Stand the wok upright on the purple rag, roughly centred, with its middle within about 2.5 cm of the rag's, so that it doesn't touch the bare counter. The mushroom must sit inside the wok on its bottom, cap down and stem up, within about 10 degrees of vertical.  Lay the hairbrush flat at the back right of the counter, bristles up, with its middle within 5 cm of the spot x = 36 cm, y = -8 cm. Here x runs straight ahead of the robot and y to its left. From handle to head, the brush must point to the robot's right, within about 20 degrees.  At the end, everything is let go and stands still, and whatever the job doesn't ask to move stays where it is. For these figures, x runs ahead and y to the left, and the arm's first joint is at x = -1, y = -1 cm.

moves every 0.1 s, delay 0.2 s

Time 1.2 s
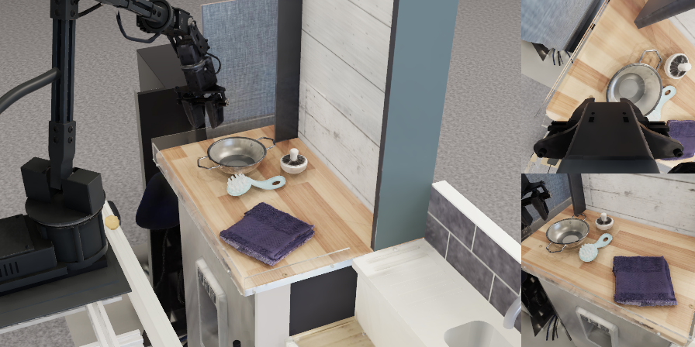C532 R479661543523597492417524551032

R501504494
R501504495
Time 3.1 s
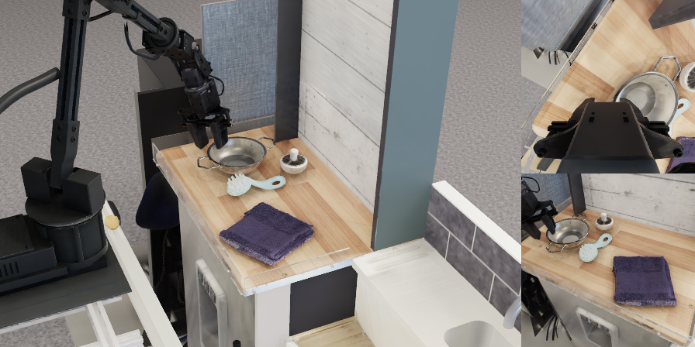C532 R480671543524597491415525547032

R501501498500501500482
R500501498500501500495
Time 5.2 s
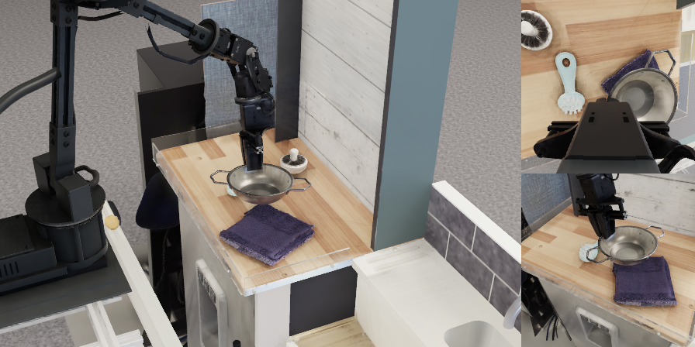C532 R498659505508596475480527594005

R503511496501506500495
R501507502
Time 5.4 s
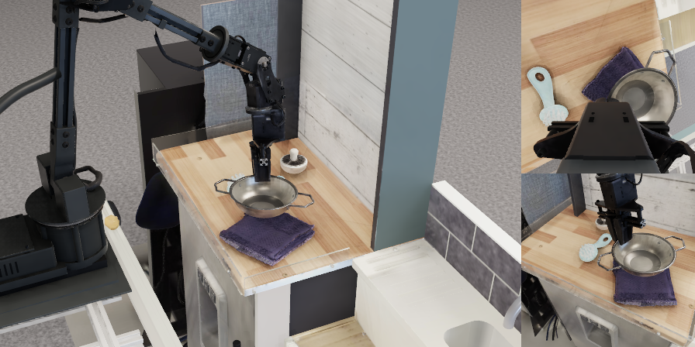C532 R501660499505596474497526596005

R500501503
R501498503
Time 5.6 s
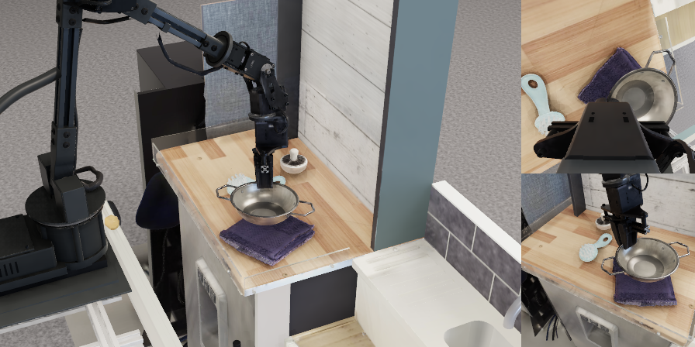C532 R501662498505596474498526597005

R502498503
R501498503
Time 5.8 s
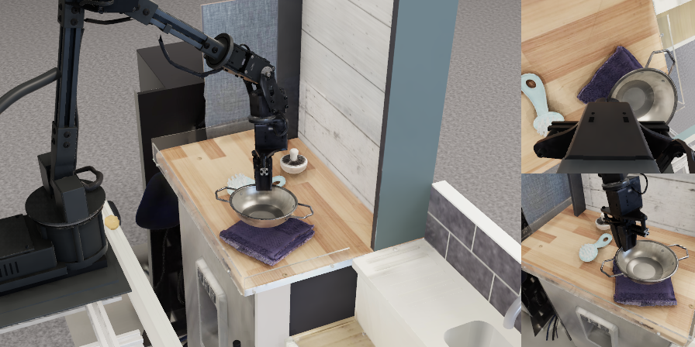C532 R501662498504596474498526596005

R501498503
R501498503
R501499503
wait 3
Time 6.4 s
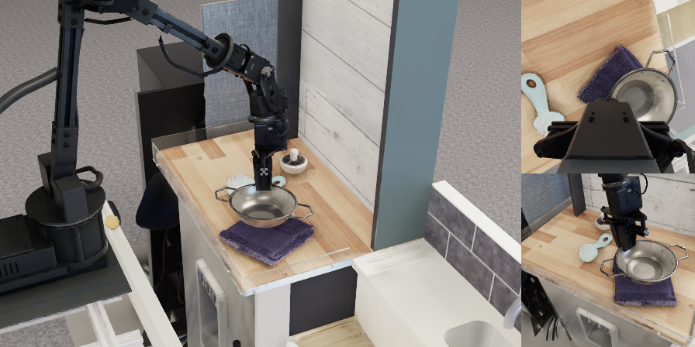C532 R501662498504597474498526597005

R499507500
R499513500
R500515500
R499514499
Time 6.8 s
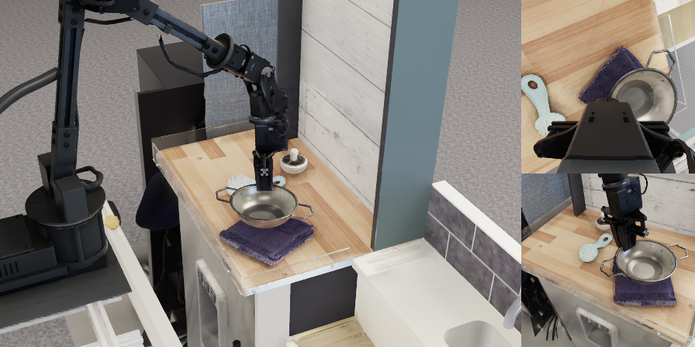C532 R501663499505597475499525597005

R499510499
R499508499
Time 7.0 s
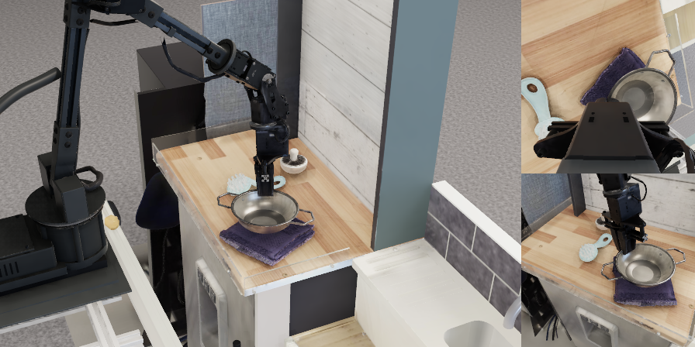C532 R502666499505597475499525597005

R500505500
R500504500
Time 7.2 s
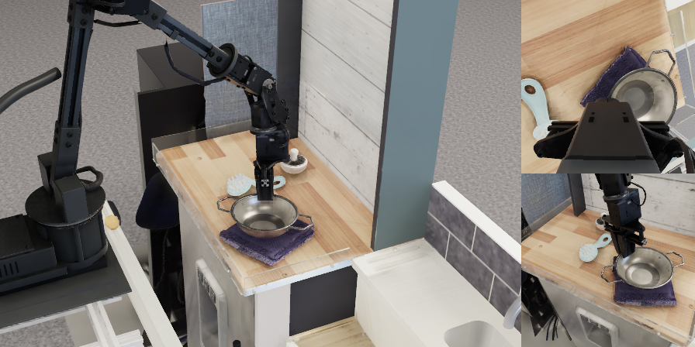C532 R501668499504597476499524597005

R500502499500499500520
R500501499500499500520
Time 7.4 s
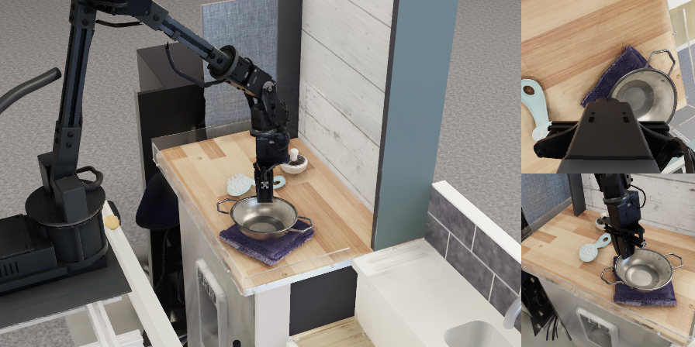C532 R501668499504597476500524597005

R500501499499499500514
hold
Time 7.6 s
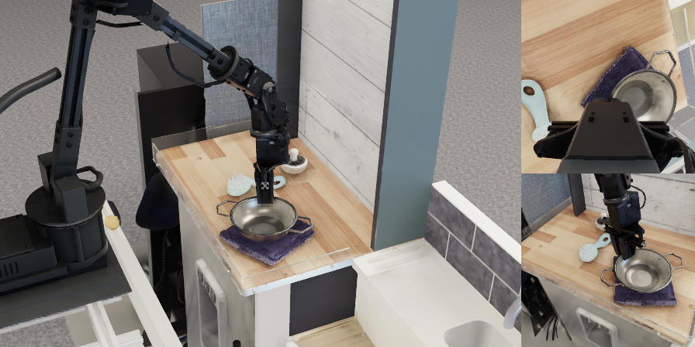C532 R501668499504597476500524597016

hold
hold
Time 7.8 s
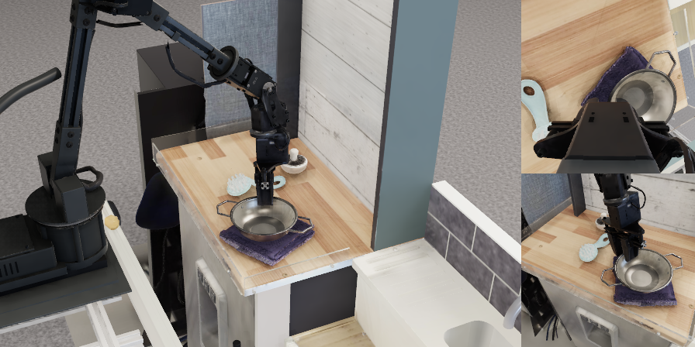C532 R501669499504597476500524597024

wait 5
R500487502
R501473503
R510469526506497500500
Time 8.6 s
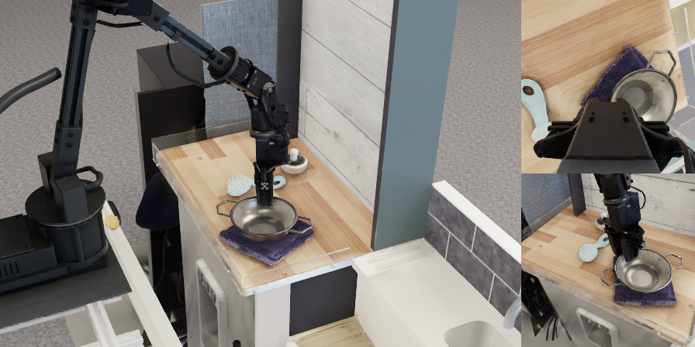C532 R501669499503597475500525597024

R521469550513494499500
R524479564515493499520
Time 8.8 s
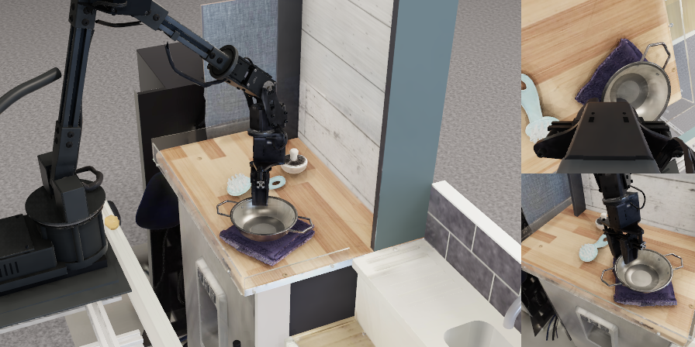C532 R501666499500596473499527596024

R522491568514491500520
R517502558511492502511
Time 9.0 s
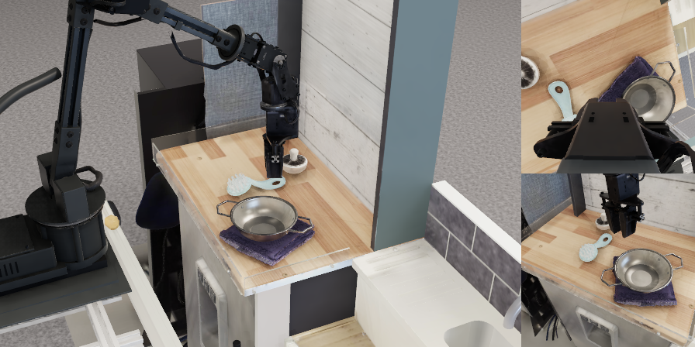C532 R506659509505599484497517599029

R514506548509493502500
R508509530506495502500
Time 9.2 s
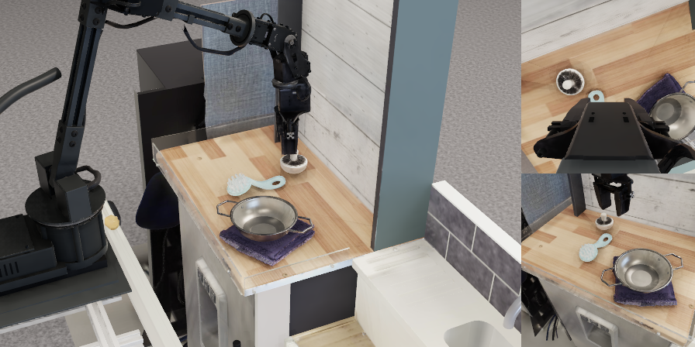C532 R511657522506600493491507599043

R503512517504498502500
R500507508502499502500
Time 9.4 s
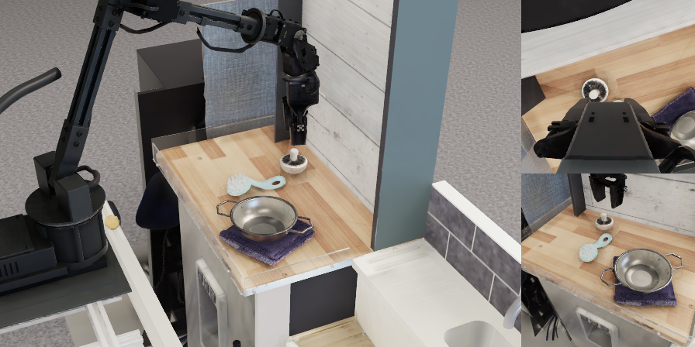C532 R514658529506600498487502599044

R499501505
R499497505
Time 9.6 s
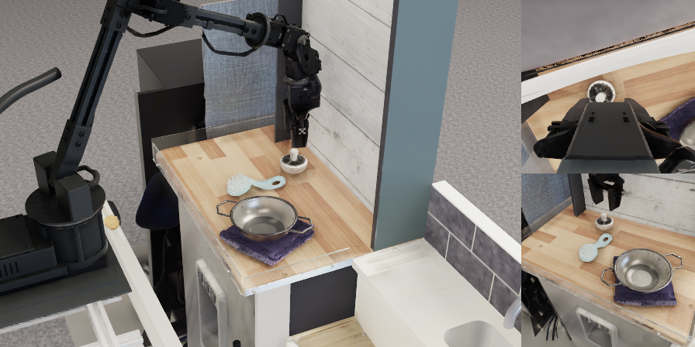C532 R514661531503600499486502599044

R499498505
R499498505
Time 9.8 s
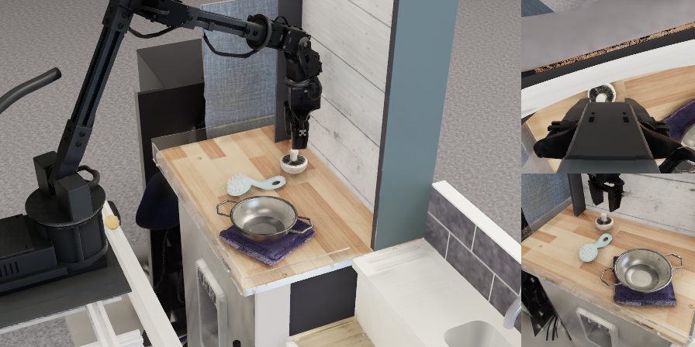C532 R515661531503600499486502599044

R499498503
R499499502
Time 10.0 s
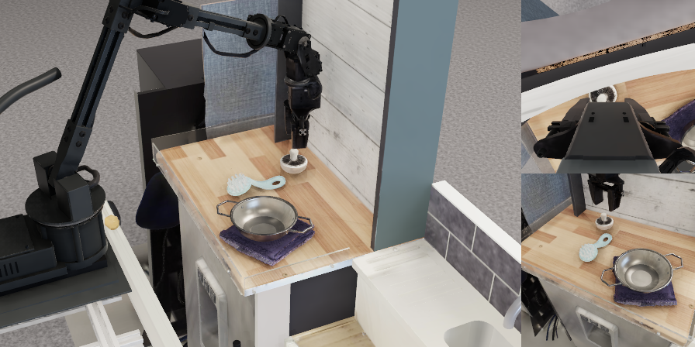C532 R514661532503600500486501599044

hold
hold
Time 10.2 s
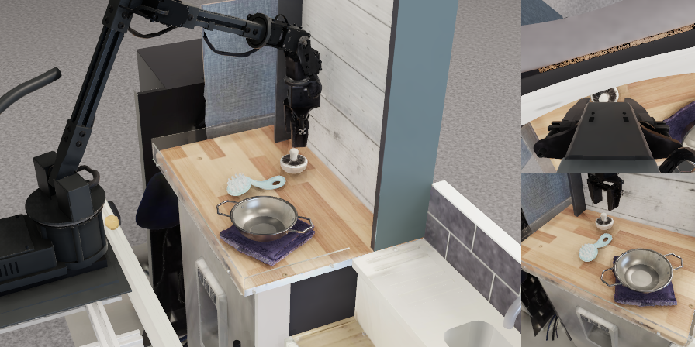C532 R514661532503600500485500599044

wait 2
R500510500
R500520500
R499524499
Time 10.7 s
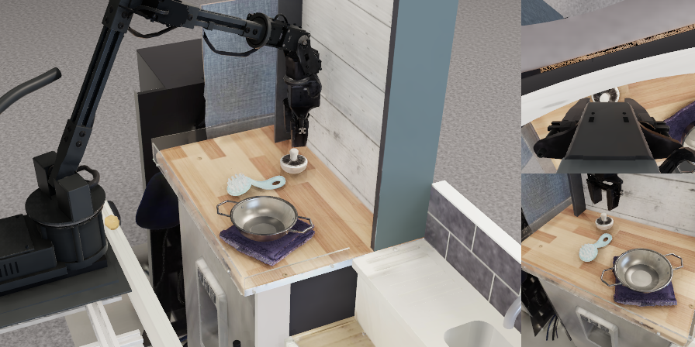C532 R514661533503600501485500599044

R498522499
R497517498
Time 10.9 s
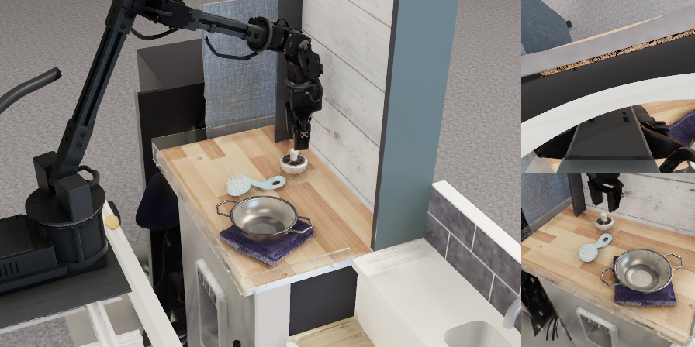C532 R516664533505600502485499599044

R497512499
R498508499
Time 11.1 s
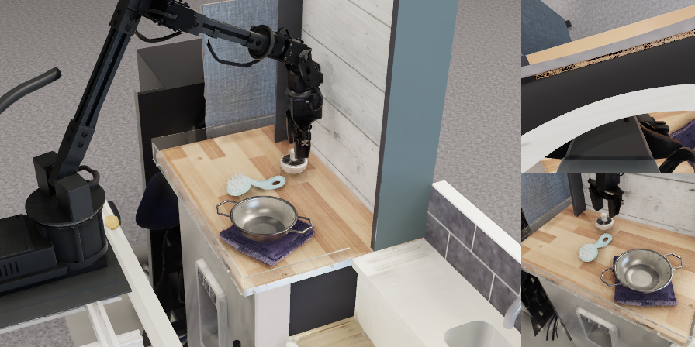C532 R516667533505600502485499599044

R498506499
R498505499500500500460
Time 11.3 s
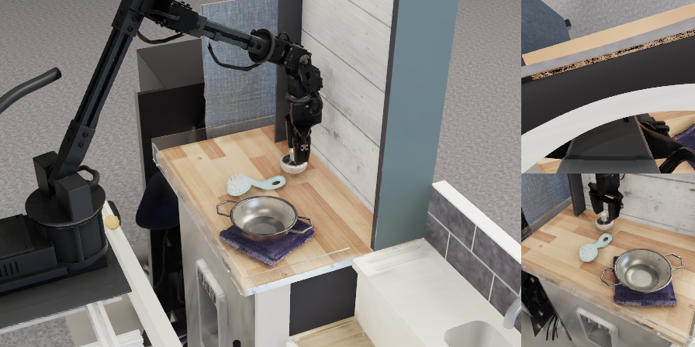C532 R516669533505600502485499599044

R498504499500500500460
R498503499500500501470
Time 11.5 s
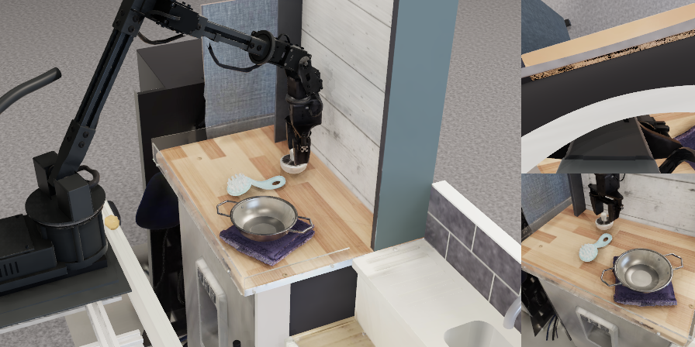C532 R516669534505600502485499599037

R498502499499500501487
R498502498499500501487
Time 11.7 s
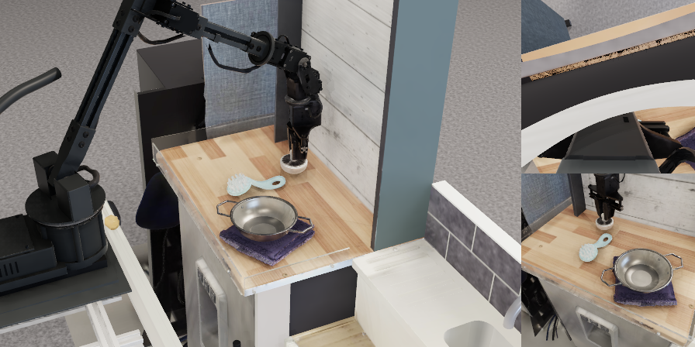C532 R516670534505600502485499599013

R498502499500500501487
R499502499
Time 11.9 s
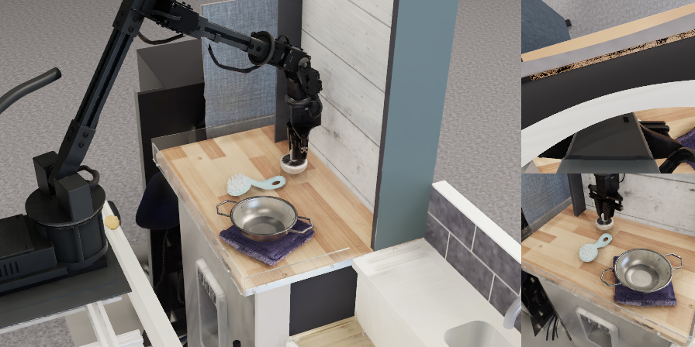C532 R516670534505600502485499599013

R499502499
R499501499
R499501499
R499487498
R499474498
R495461481
R493453464
R490459448501501497490
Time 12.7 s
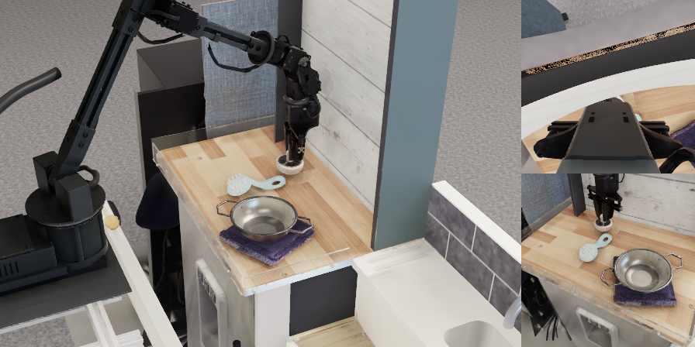C532 R513668532501600500484500599013

R489474437501503497490
R487486432501503497490
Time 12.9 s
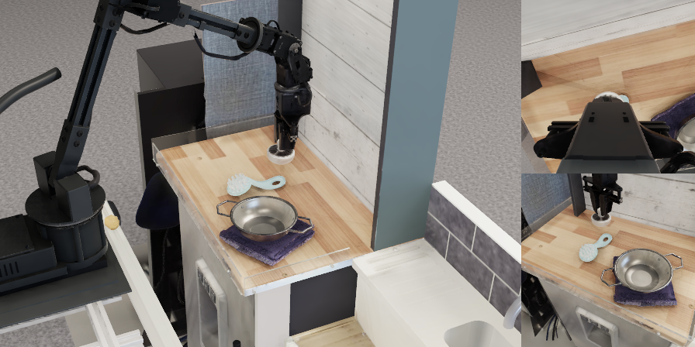C532 R509660526501600500480500598013

R488489432501502496490
R490493440501503497490
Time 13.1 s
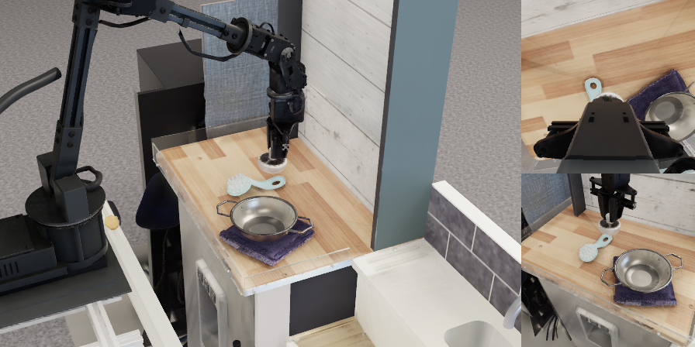C532 R506658513499600499481501598013

R492496450500503497490
R496501468500502497490
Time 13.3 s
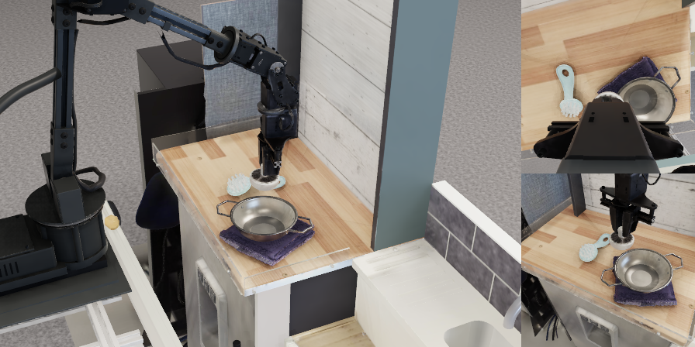C532 R502657500500600500481500598013

R500504482500502497490
R502501491
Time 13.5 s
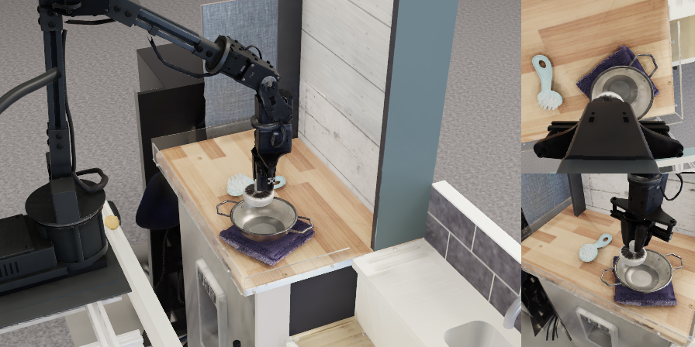C532 R500658492500600500482500598013

R502498495
R503497496
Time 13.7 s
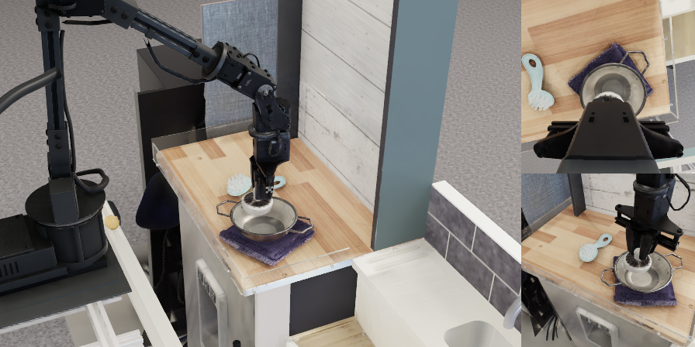C532 R500659490501600500483500598013

R503496497
R503496497
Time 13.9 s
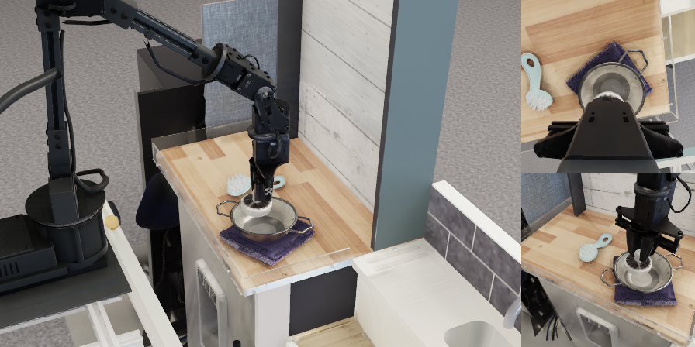C532 R500660489501600500483500599013

R503496497
R503497498
R502498499
R502498499
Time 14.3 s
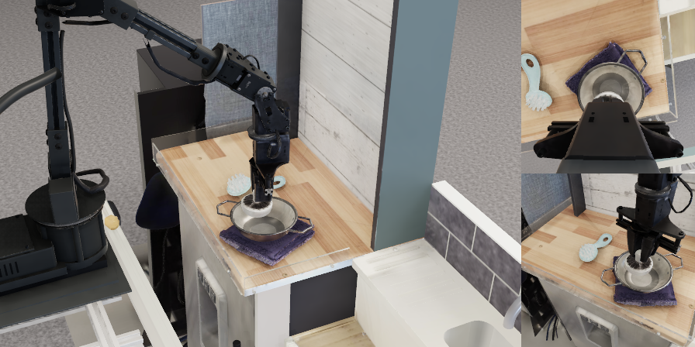C532 R500659489501600500483500599013

hold
hold
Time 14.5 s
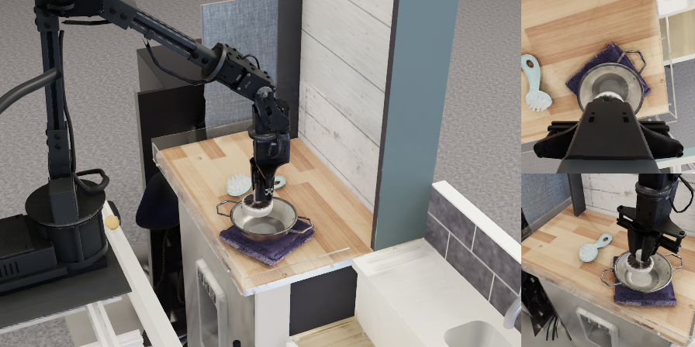C532 R500659489501600501484500599013

hold
R500509500
R500520500
R498523500
R496522499
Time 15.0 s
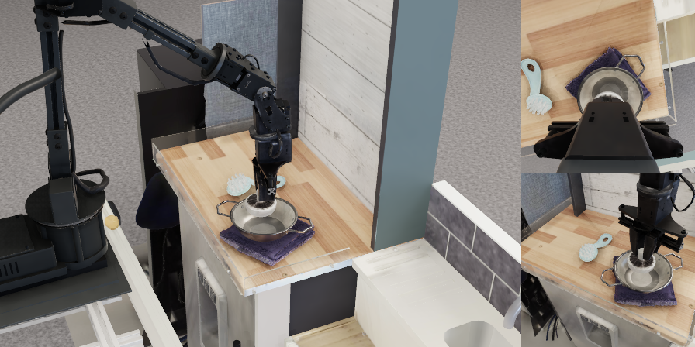C532 R502660489506600501484500599013

R496518499
R497514500
